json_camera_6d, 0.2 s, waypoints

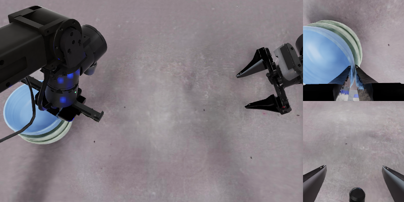R 237 -27 640, -79 34 51, -5 -86 51, 89. L -199 31 551, -31 49 82, 88 47 5, 6. Camera 604, 0 -49 -87
{"right": {"position": [0.237, -0.027, 0.640], "rotation": [-0.615, -0.376, -0.693, -0.045, -0.860, 0.508], "gripper": 0.089}, "left": {"position": [-0.199, 0.031, 0.551], "rotation": [0.363, -0.732, 0.577, 0.880, 0.472, 0.046], "gripper": 0.006}}

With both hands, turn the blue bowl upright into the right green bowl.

{"right": {"position": [0.237, -0.027, 0.640], "rotation": [-0.615, -0.377, -0.693, -0.045, -0.860, 0.508], "gripper": 0.088}, "left": {"position": [-0.199, 0.034, 0.553], "rotation": [0.364, -0.725, 0.585, 0.878, 0.477, 0.045], "gripper": 0.000}}
